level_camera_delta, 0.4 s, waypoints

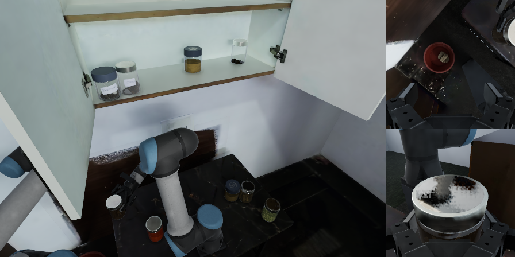R -411 982 606, -52 34 -78, -83 0 55, 77. L -607 779 603, 0 100 -1, 92 0 -38, 85. Camera 1099, 0 61 79, 100 0 0

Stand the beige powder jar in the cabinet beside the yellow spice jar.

R566425585498539493478 L500500500
